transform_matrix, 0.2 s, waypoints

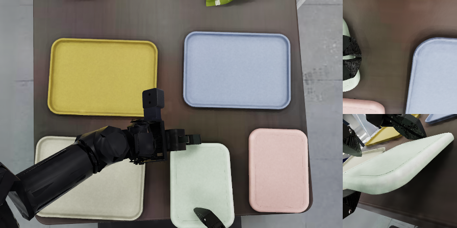R 126 -72 -79, 58 58 -57, -72 3 -69, 53. L 327 -91 -142, 2 -58 -81, 3 -81 58, 3. Camera 300 -8 851, 10 -1 -99, -4 -100 1
right matrix: 0.381 -0.722 0.577 0.126 -0.814 0.035 0.580 -0.072 -0.439 -0.691 -0.574 -0.079; gripper: 0.053
left matrix: 0.999 0.026 0.022 0.327 0.034 -0.813 -0.582 -0.091 0.003 0.582 -0.813 -0.142; gripper: 0.003

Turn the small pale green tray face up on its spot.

right matrix: 0.383 -0.715 0.585 0.146 -0.814 0.039 0.580 -0.073 -0.438 -0.698 -0.567 -0.029
left matrix: 0.999 0.026 0.019 0.323 0.032 -0.813 -0.582 -0.091 0.000 0.582 -0.813 -0.142
